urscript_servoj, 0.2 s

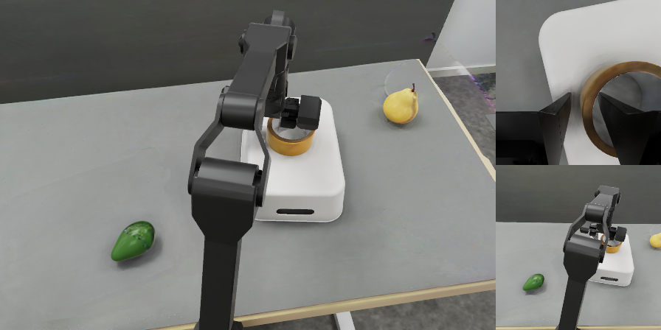R joints -41 120 108 -64 0 -1, 349 -302 112, 17 -15 -97, -65 -76 1, 33. Camera -116 0 709, 53 -29 -79, -49 -87 -1
servoj([-0.7133, 2.1026, 1.8850, -1.1204, 0.0011, -0.0125])
rq_move(157)

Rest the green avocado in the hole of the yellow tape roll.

servoj([-0.7082, 2.1116, 2.0152, -1.2429, 0.0047, -0.0028])
rq_move(155)
